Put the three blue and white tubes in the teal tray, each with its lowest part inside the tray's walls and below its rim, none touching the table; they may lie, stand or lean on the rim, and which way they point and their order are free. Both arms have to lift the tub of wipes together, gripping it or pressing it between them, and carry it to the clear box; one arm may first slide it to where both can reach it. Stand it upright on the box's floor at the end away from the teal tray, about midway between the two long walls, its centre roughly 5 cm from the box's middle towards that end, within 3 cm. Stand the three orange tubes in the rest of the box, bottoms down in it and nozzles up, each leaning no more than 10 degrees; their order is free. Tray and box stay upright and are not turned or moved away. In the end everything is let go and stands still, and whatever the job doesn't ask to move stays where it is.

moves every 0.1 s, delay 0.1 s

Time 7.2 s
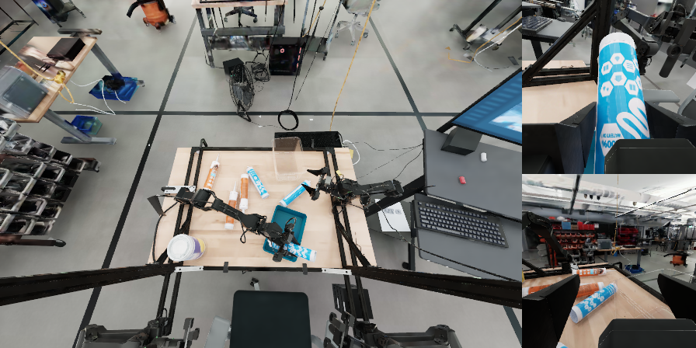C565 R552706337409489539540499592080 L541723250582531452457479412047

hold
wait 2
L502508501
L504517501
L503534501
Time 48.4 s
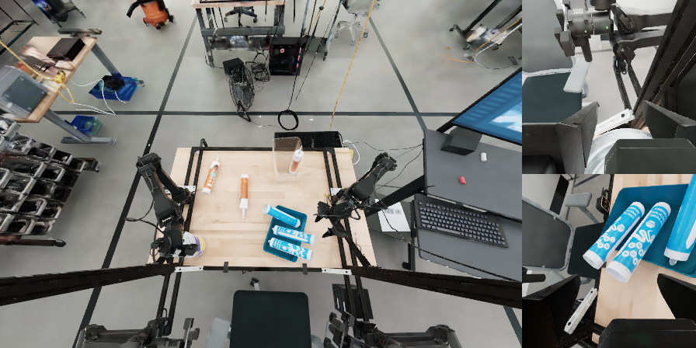C565 R564713273452572451488550586079 L406709238486556418402501518051

L507507532502512500522
L504509531503515500511
L505507525502515500506
L500500500500500500500
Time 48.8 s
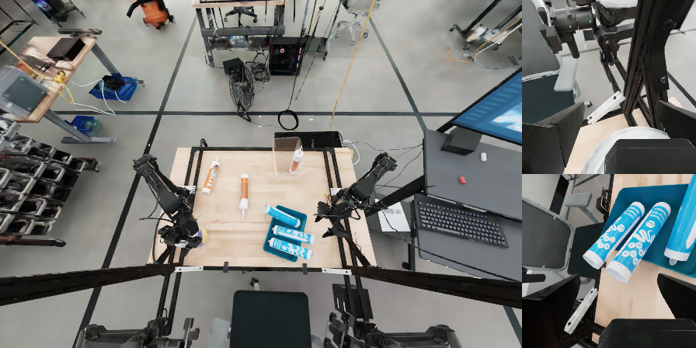C565 R564713273452572451488550586079 L407710247474556422405501532076

L500500500500500500500
L507500490499496498500
L509499501
L497503502
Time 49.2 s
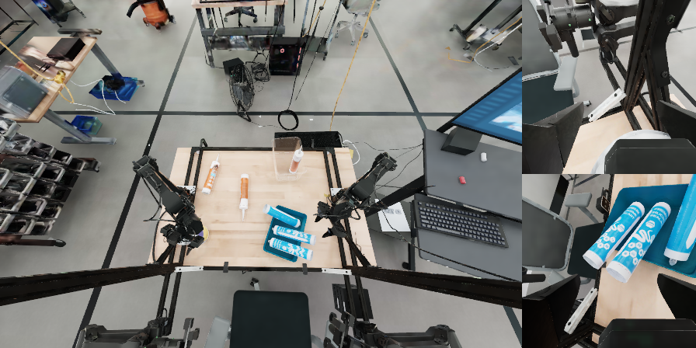C565 R564713273452572451488550586079 L407710248472557423406501534077

L501503501
L500503501
L501503501
L501503501
L500503500
L500503500
L500502501
L500502501
L500503501
L500496501
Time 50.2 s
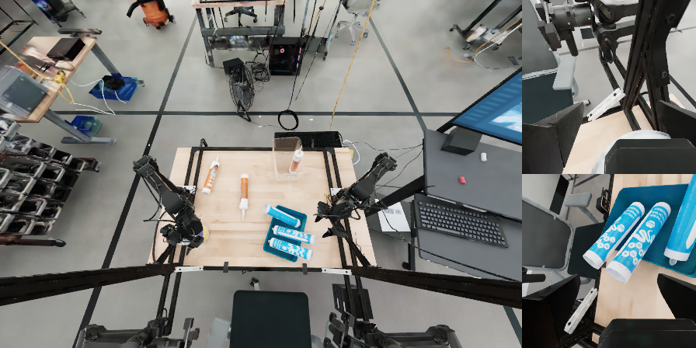C565 R564713273452572451488550586079 L407710248472557423406500534077

L500491502
L497489505502504499500
L494491508503507498500
L487497515507516496500
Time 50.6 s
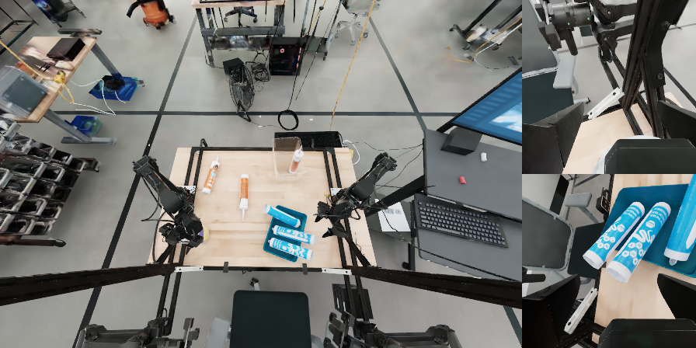C565 R564713273452572451488550586079 L407708250471560425407500536077

L481501521510522495500
L483501519510520495500
L488501514507514496500
L495500506503507498500
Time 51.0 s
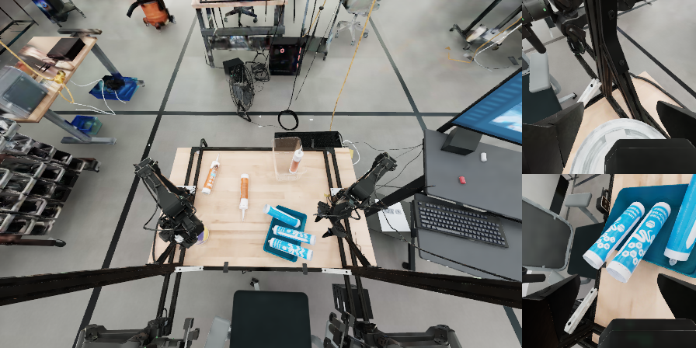C565 R564713273452572451488550586079 L401707257458570442419500559077

L498500502
hold
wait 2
L500505500
L500510501
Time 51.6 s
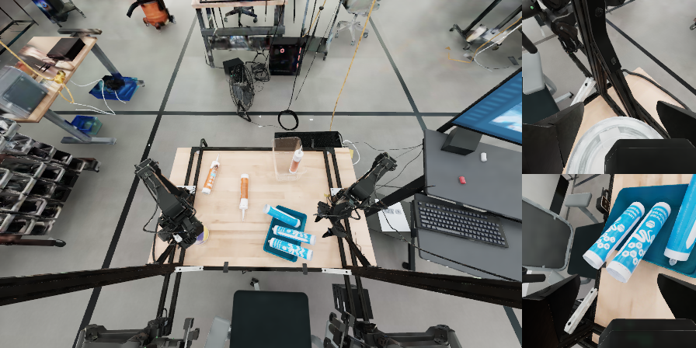C565 R564713273452572451488550586079 L400707258456571445422500562077

L499511500
L499511500
L502507502
L505503503
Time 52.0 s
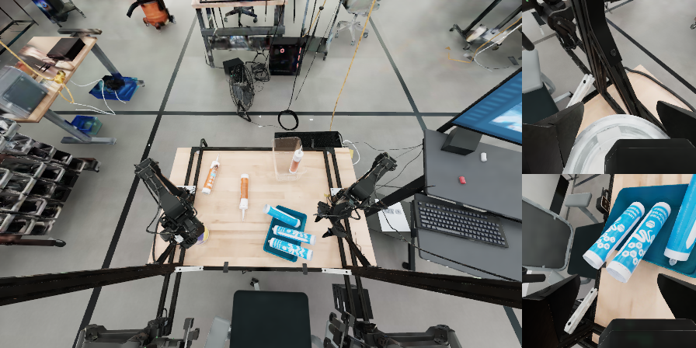C565 R564713273452572451488550586079 L399711258456571445422500562077

L513502505
L518503507
L527504509501497500500
L533504510501495499500
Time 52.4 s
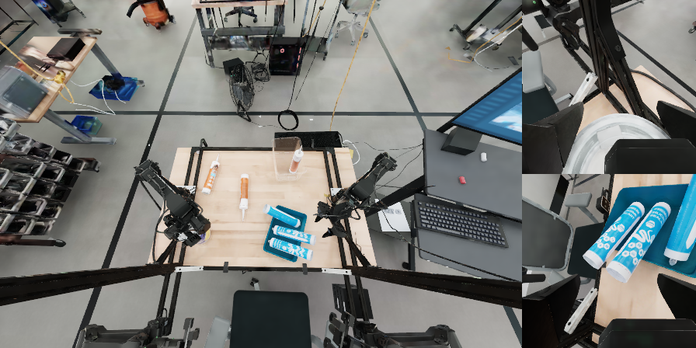C565 R564713273452572451488550586079 L404711260455569443421499562078

L500500500500500500500
L500500500
L491505497501503497500
L493504499
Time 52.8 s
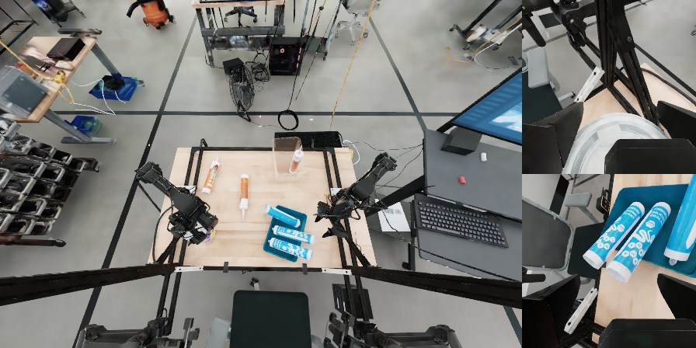C565 R564713273452572451488550586079 L408711260456569442421500561078

L498502500
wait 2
L499501501
hold
L504503502501499499500
L509508504502499499500
L514509504
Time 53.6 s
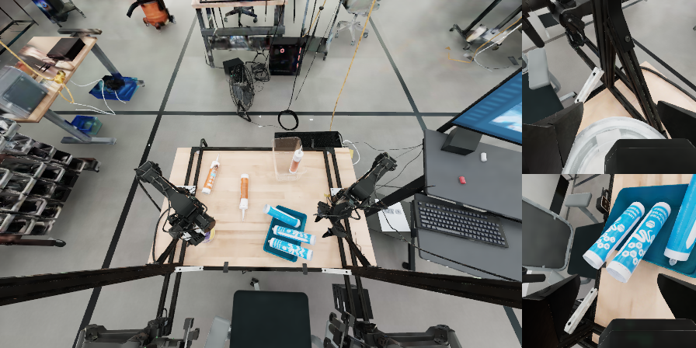C565 R564713273452572451488550586079 L408711260457569442421502561078

L516507503502498500500
L521506503502495500500
L526504504502493500500
L531504506502492500500
